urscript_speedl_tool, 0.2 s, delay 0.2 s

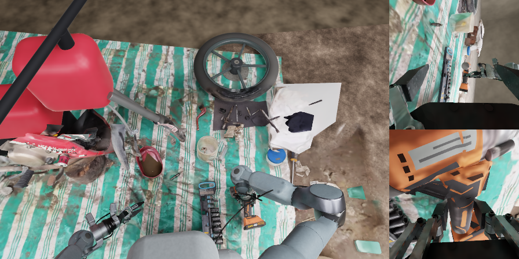R 235 1400 267, 21 95 -23, 97 -23 -6, 39. L -268 1311 254, 76 32 57, 29 -95 14, 101. Camera 1485, -2 90 44, 100 2 0

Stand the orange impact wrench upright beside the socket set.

speedl(in_tool([-0.029, -0.138, -0.165, 0.57, 0.66, -0.56]), a=5) # right
rq_move(255) # right
speedl(in_tool([0.000, 0.000, 0.000, 0.00, 0.00, 0.00]), a=5) # left
rq_move(0) # left
